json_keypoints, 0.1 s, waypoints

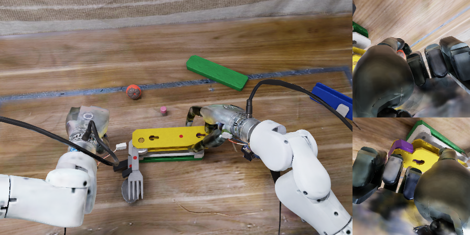R 523 -74 73, 7 51 -86, -99 11 -1, 52, tips -15 -129 247, -14 -193 248, 5 -144 145, 30 -140 147, 46 -147 132. L 567 137 82, 34 5 -94, 93 13 34, 0, tips -39 160 225, -40 168 225, -22 150 141, 1 149 140, 15 160 128. Camera 29 42 881, 57 -9 -82, -15 -99 0
{"right": {"points": [514.7, -135.0, 176.0, 558.2, -78.1, 73.3, 487.1, -70.5, 72.3], "thumb": [-15.2, -129.2, 247.2], "index": [-14.3, -193.4, 248.3], "middle": [4.7, -144.0, 145.3], "ring": [29.8, -139.6, 146.7], "little": [46.4, -147.1, 132.5]}, "left": {"points": [526.4, 131.3, 194.3, 576.6, 138.8, 85.1, 558.0, 136.2, 78.2], "thumb": [-38.6, 160.1, 225.0], "index": [-39.6, 168.0, 225.1], "middle": [-21.8, 149.8, 141.5], "ring": [0.9, 149.0, 140.3], "little": [15.2, 159.9, 128.1]}}

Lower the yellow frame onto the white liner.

{"right": {"points": [512.5, -135.5, 172.6, 534.9, -75.9, 70.0, 508.2, -72.7, 69.5], "index": [-14.2, -192.9, 248.2], "little": [46.3, -147.3, 132.4]}, "left": {"points": [526.1, 131.0, 194.3, 576.5, 138.0, 85.2, 557.9, 135.6, 78.3], "thumb": [-38.7, 159.8, 225.2], "index": [-39.6, 167.9, 225.1]}}
